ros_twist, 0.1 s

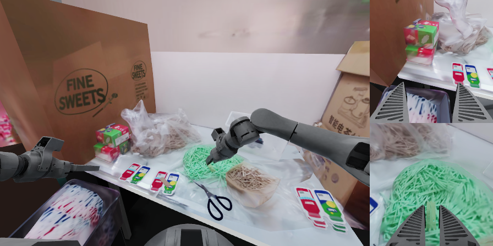R 376 -104 59, 50 20 -85, 38 -93 1, 34. L 251 471 129, 73 -11 -67, -15 -99 0, 118. Base. Camera -241 24 587, 90 2 -44, 2 -100 0

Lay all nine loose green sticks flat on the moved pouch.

right_twist: {linear: {x: -0.001, y: -0.005, z: -0.041}, angular: {x: 0.00, y: 0.00, z: 0.00}}
right_gripper: {position: 0.033}
left_twist: {linear: {x: 0.000, y: 0.000, z: 0.000}, angular: {x: 0.00, y: 0.00, z: 0.00}}
left_gripper: {position: 0.120}
cmd_vel: {linear: {x: 0.000, y: 0.000}, angular: {z: 0.00}}
